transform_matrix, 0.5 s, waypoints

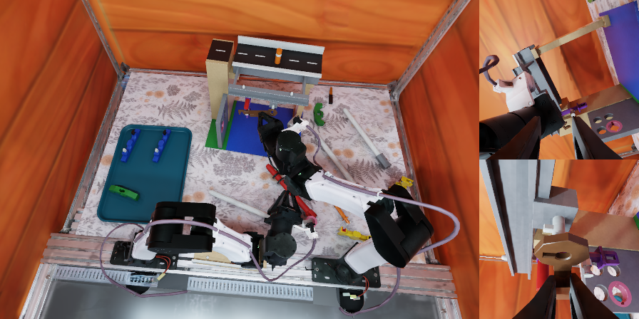R 387 -18 238, 91 40 -11, -2 -21 -98, 11. L 179 -105 163, 99 -16 -2, 5 40 -92, 26. Camera -135 19 940, 47 2 -88, 8 -100 2
right matrix: 0.414 -0.022 0.910 0.387 -0.891 -0.213 0.400 -0.018 0.185 -0.977 -0.108 0.238; gripper: 0.011
left matrix: -0.155 0.049 0.987 0.179 -0.903 0.398 -0.162 -0.105 -0.400 -0.916 -0.018 0.163; gripper: 0.026

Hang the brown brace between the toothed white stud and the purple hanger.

right matrix: 0.417 -0.035 0.908 0.389 -0.892 -0.210 0.401 -0.019 0.177 -0.977 -0.119 0.240; gripper: 0.000
left matrix: -0.156 0.049 0.987 0.179 -0.902 0.400 -0.162 -0.105 -0.402 -0.915 -0.018 0.163; gripper: 0.027
